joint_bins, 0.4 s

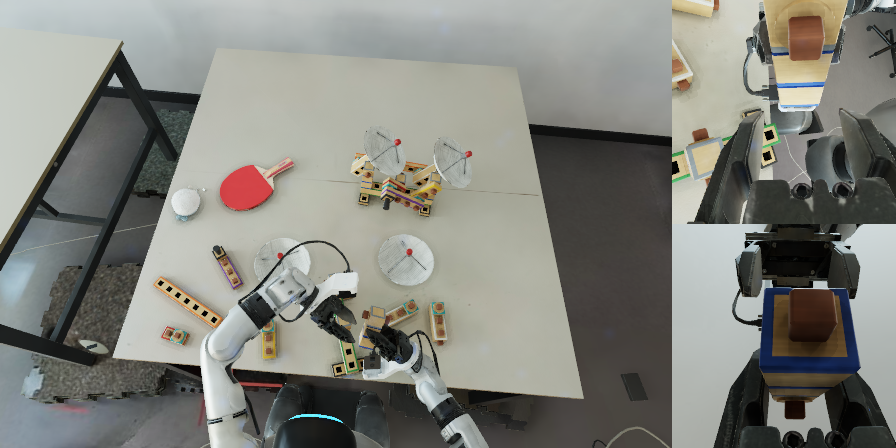R joints -14 -53 37 -7 -80 13 -56, 266 -84 219, 39 75 54, -85 6 53, 31. L joints -101 37 -86 28 -84 45 -69, 259 -44 203, -38 -75 -54, -85 5 53, 51. Camera 65 -12 1050, 47 2 -88, 6 -100 1

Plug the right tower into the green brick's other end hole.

128 128 128 128 128 128 128 0 132 119 131 125 122 129 143 158
